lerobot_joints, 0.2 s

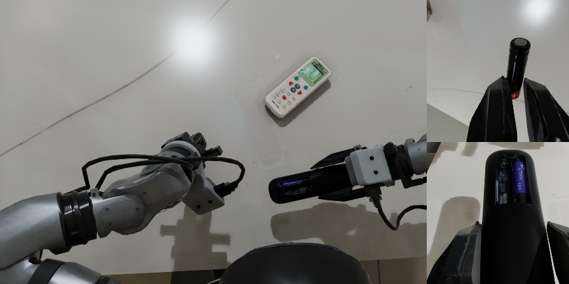R joints -13 -52 -1 -19 22 15 88, 184 -110 85, -13 83 -54, 99 17 2, 42. L joints -85 81 -85 -50 28 19 -55, 260 87 87, 50 -23 -83, -27 87 -40, 10. Camera 107 67 733, 22 -1 -97, -4 -100 0
{"right_j1.pos": -12.5, "right_j2.pos": -51.5, "right_j3.pos": -1.3, "right_j4.pos": -19.5, "right_j5.pos": 21.8, "right_j6.pos": 15.2, "right_j7.pos": 88.2, "right_grip.pos": 53, "left_j1.pos": -85.4, "left_j2.pos": 81.1, "left_j3.pos": -85.0, "left_j4.pos": -49.7, "left_j5.pos": 28.2, "left_j6.pos": 19.1, "left_j7.pos": -55.3, "left_grip.pos": 12}

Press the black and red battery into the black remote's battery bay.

{"right_j1.pos": -12.5, "right_j2.pos": -51.5, "right_j3.pos": -1.3, "right_j4.pos": -19.5, "right_j5.pos": 21.8, "right_j6.pos": 15.2, "right_j7.pos": 88.2, "right_grip.pos": 0, "left_j1.pos": -89.8, "left_j2.pos": 79.1, "left_j3.pos": -84.5, "left_j4.pos": -50.7, "left_j5.pos": 36.6, "left_j6.pos": 1.6, "left_j7.pos": -46.6, "left_grip.pos": 0}
